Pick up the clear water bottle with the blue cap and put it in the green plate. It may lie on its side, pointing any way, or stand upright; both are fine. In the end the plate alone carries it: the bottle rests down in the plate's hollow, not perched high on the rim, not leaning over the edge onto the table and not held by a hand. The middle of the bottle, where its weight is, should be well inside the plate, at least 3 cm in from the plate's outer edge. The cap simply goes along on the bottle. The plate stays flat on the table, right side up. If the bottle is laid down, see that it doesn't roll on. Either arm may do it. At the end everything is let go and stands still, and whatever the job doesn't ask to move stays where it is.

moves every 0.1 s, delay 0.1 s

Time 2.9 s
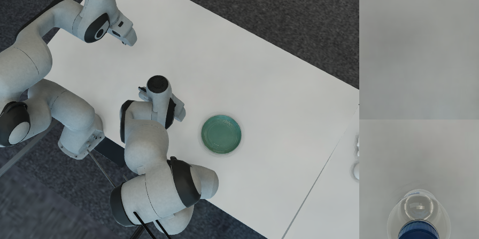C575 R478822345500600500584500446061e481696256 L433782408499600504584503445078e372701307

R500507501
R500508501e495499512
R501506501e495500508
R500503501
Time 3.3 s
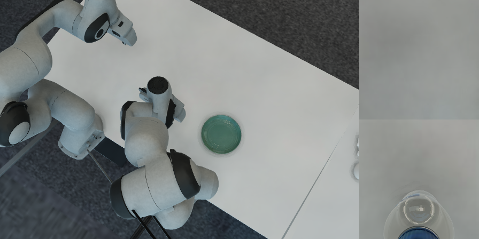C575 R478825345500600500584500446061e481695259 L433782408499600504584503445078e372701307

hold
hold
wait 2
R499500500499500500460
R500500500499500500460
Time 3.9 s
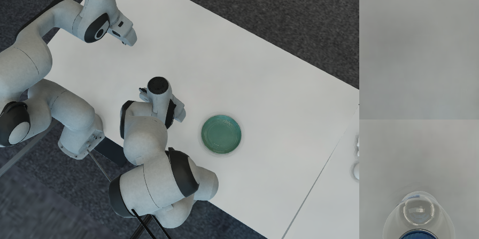C575 R478825345500600500584500446047e480695260 L433782408499600504584503445078e372701307

R500500500500500500467
R501500500500500499484
R501500500500500499484
R501500500500500500484
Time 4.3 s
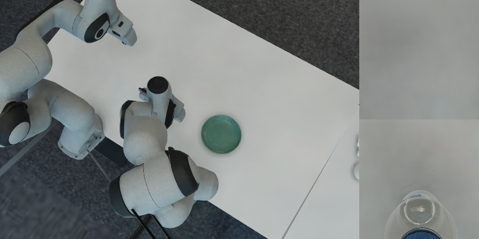C575 R477825345500600500584500446031e480695260 L433782408499600504584503445078e372701307

R501495500
R501490500
R502480500
R503474499
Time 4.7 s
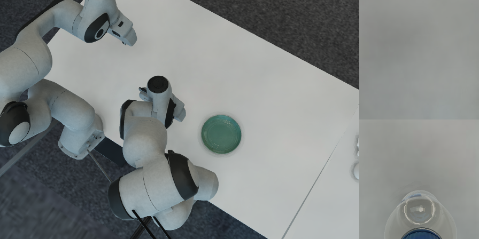C575 R478822345500600500584500446031e480696255 L433782408499600504584503445078e372701307

R507475498
R509480497
R506490498
R503496499
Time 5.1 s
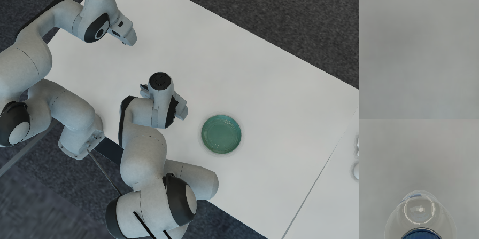C575 R480814344499600500584500446031e478699245 L433782408499600504584503445078e372701307

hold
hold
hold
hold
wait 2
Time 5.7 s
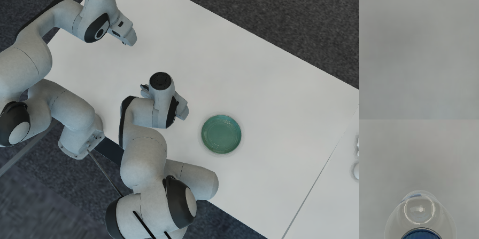C575 R481814344500600500584500447031e478699244 L433782408499600504584503445078e372701307

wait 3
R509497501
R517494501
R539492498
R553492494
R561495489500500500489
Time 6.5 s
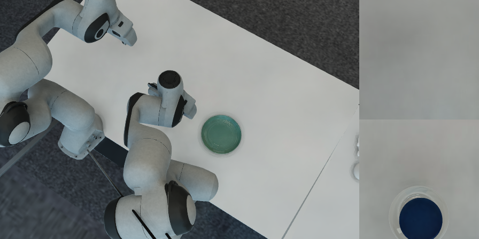C575 R495811344500600500584500446004e477700243 L433782408499600504584503445078e372701307

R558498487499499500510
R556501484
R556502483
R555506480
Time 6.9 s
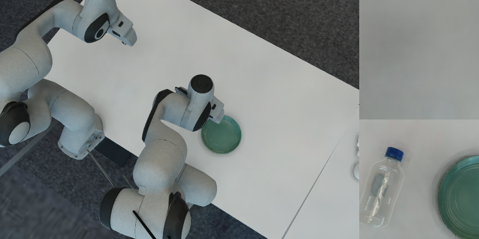C575 R519810337500600500584500446013e475700245 L433782408499600504584503445078e372701307

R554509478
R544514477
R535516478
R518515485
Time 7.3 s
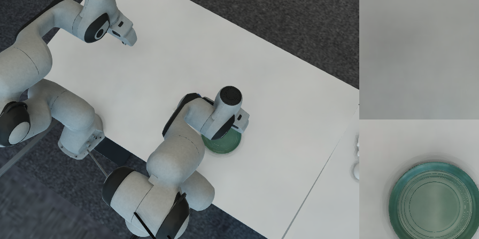C575 R538814328500600499585500447013e476698251 L433782408499600504584503445078e372701307

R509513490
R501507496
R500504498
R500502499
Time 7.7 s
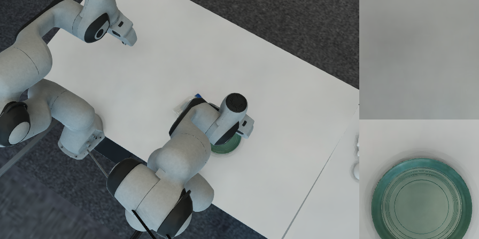C575 R540817326500600499585500447013e478697253 L433782408499600504584503445078e372701307

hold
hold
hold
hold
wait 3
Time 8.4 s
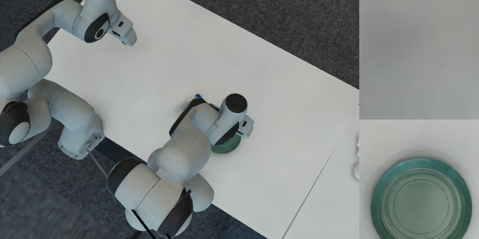C575 R540817326500600499585500447013e478697253 L433782408499600504584503445078e372701307

hold
R492499505500502500540
R485499510500503500540
R467498522500507500540
R455497529500510500528
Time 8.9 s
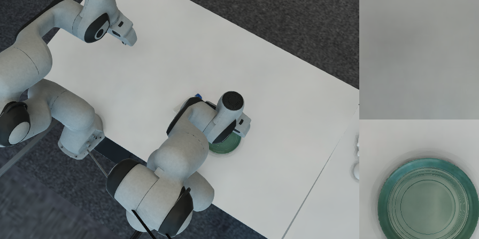C575 R534817330500600499581500442060e478697253 L433782408499600504584503445078e372701307

R447498532500510500516
R449500530500511500505
R451504528500511500500
R450507529500510500500
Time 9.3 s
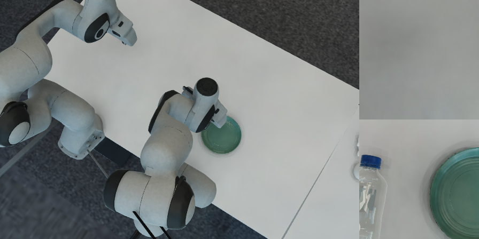C575 R513817343500600499571499430075e478697254 L433782408499600504584503445078e372701307

R455508524501509501500
R462507520501508501500
R476505513500506500500
R484503509500504500500
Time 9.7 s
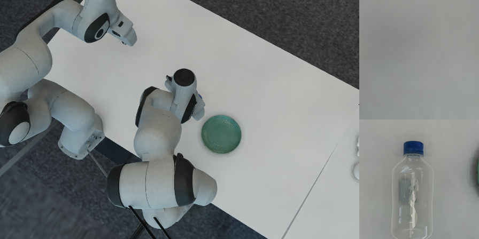C575 R497820351500600500563500422075e480695261 L433782408499600504584503445078e372701307

R495501504
hold
hold
hold
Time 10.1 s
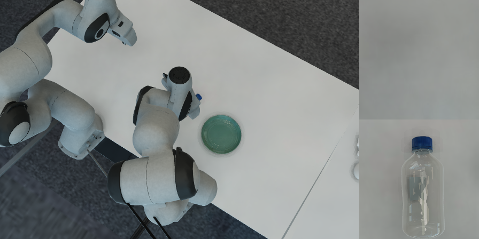C575 R496821352500600500562500421075e481695265 L433782408499600504584503445078e372701307

hold
R505505503
R511510506499499500500
R516523509
R516531510
R509538506
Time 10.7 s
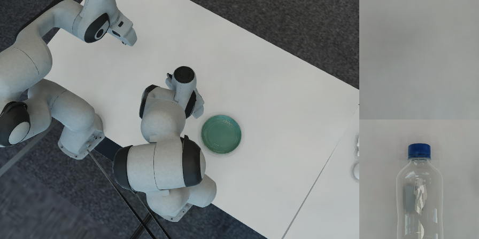C575 R501829355499600499562500422075e487694276 L433782408499600504584503445078e372701307

R504538502500499499500
R500534501
R501530502
R502524502
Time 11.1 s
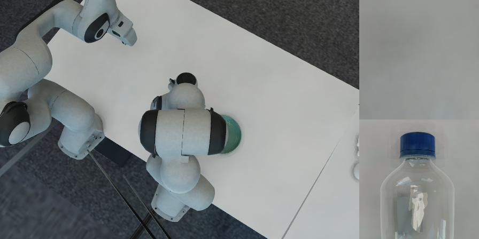C575 R501844355500600499563500422075e500697295 L433782408499600504584503445078e372701307

R501519502
R499511502
R500507501
R502503500
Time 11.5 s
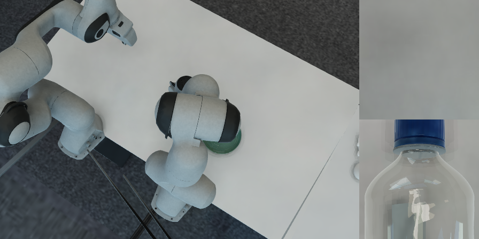C575 R501849355500600499563499422075e507701303 L433782408499600504584503445078e372701307

hold
hold
hold
R500499501500500500470
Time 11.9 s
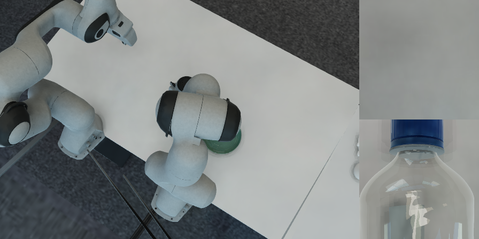C575 R502850355500600499563500422075e508701303 L433782408499600504584503445078e372701307

R500500501500500500470
R501500500500500500483
R501500500500500500484
R501500500500500500484
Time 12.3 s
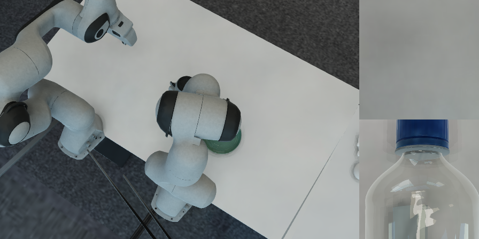C575 R502850355500600499563500422062e507701302 L433782408499600504584503445078e372701307

hold
R501494500
R501489500
R501479500
R499474499
R499474498
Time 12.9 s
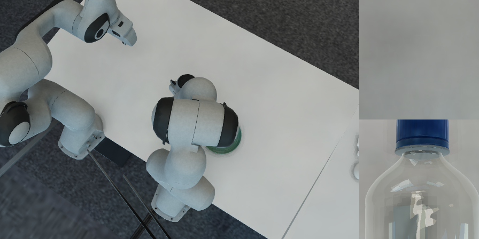C575 R502843355500600500563500422062e502698296 L433782408499600504584503445078e372701307

R499477498
R500487500
R500496500
hold
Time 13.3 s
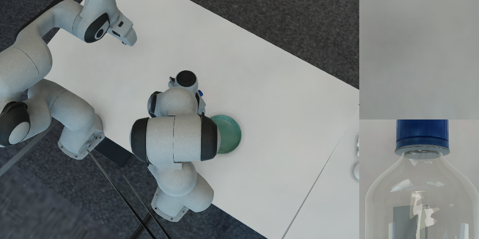C575 R502837355500600499563499422062e493695288 L433782408499600504584503445078e372701307

hold
hold
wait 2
R508497495
R514496490
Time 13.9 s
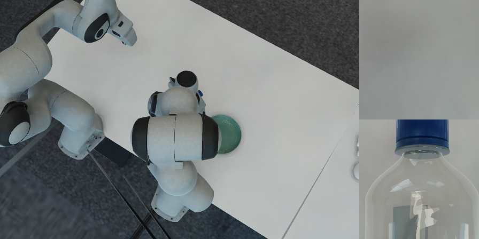C575 R503837355500600499563500422062e493695286 L433782408499600504584503445078e372701307

R529494477
R538494469
R545496464
R543499466
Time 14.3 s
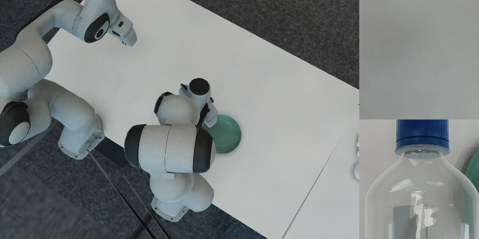C575 R518835343500600499563499422062e490694281 L433782408499600504584503445078e372701307

R542504468
R544507467
R538512471
R531516477
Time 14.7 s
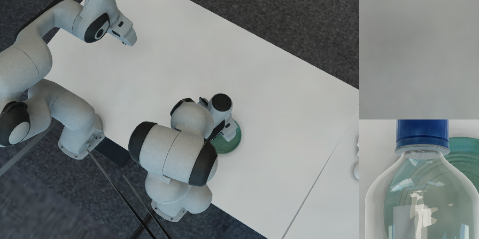C575 R535837329500600499562499422062e494694280 L433782408499600504584503445078e372701307

R517515488
R509512494e520503513
R502505499
hold
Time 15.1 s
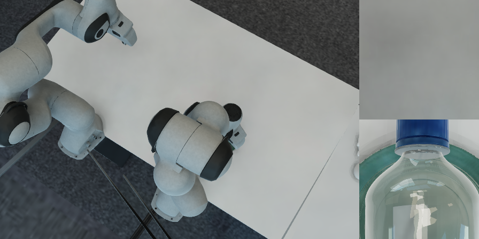C575 R541842325500600499563500422062e502695284 L433782408499600504584503445078e372701307

hold
hold
hold
hold
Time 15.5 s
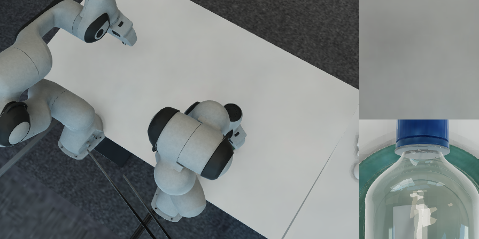C575 R540842325500600499563500422062e502695285 L433782408499600504584503445078e372701307

hold
hold
hold
R500505500
R500509500
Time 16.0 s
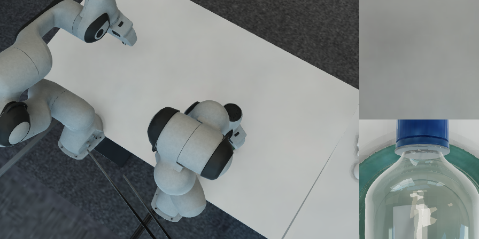C575 R540842325500600499563499422062e504695285 L433782408499600504584503445078e372701307

R500512501
R501510501
R501507501
R500507501
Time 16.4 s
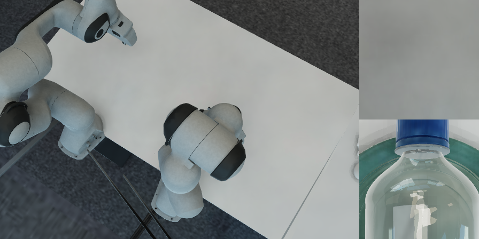C575 R541846325500600499563499422062e512697286 L433782408499600504584503445078e372701307

R499508502
R499507502
R500503501
hold
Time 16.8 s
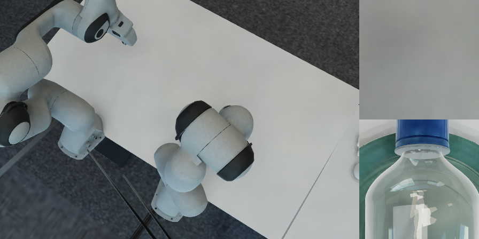C575 R541848325500600499563499422062e517698287 L433782408499600504584503445078e372701307

hold
hold
R499500500501500500516
R499500500501500500516
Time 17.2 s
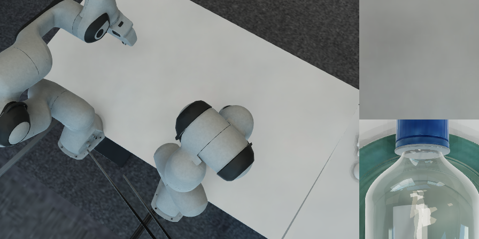C575 R540848326500600499563500422062e517698287 L433782408499600504584503445078e372701307

R500499500501500500515
hold
R499493499
R498486499
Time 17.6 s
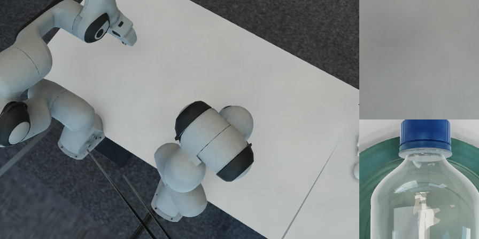C575 R541847326500600501563501422078e513697286 L433782408499600504584503445078e372701307

R497467496
R494452497e375495480
R489441495e335514476
R483434491e304544475
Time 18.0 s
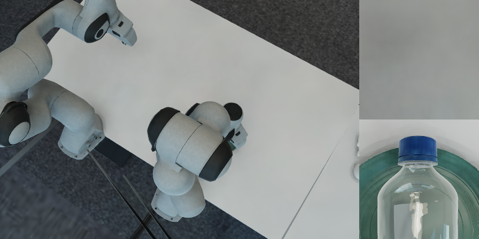C575 R542837325502600498562497422078e489697283 L433782408499600504584503445078e372701307

R479443491503499502500e314565483
R477454494503498502500e340580492
R483474498503498502500e398564499
R491489499e450538503
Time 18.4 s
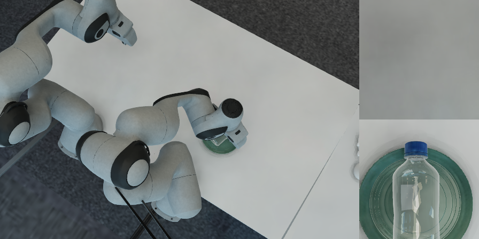C575 R537821322501600499563499422078e449708278 L433782408499600504584503445078e372701307

hold
R501503500
hold
hold
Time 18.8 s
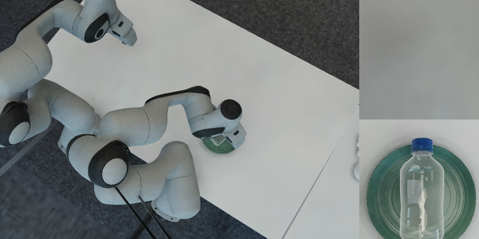C575 R537821322500600500563500422078e440715279 L433782408499600504584503445078e372701307

hold
hold
hold
hold
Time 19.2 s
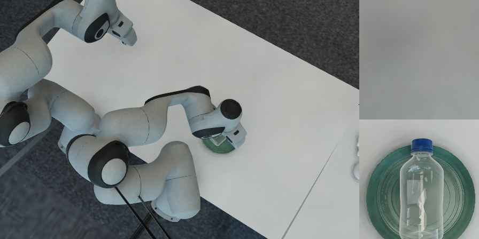C575 R537821322500600500563500423078e440715279 L433782408499600504584503445078e372701307

hold
hold
hold
hold
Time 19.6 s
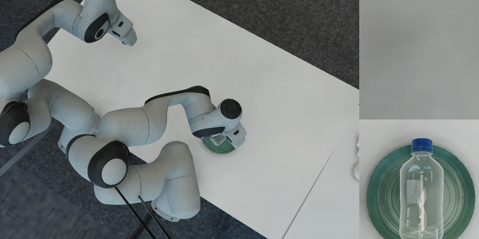C575 R537821322500600500563500423078e440715278 L433782408499600504584503445078e372701307

hold
hold
hold
hold
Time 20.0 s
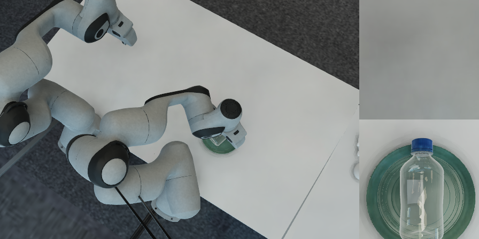C575 R536821322500600500563500423078e440715279 L433782408499600504584503445078e372701307

hold
hold
hold
hold
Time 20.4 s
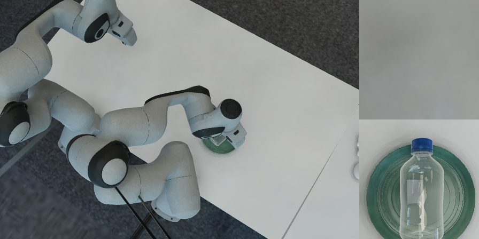C575 R536821322500600500563500423078e440715279 L433782408499600504584503445078e372701307

done
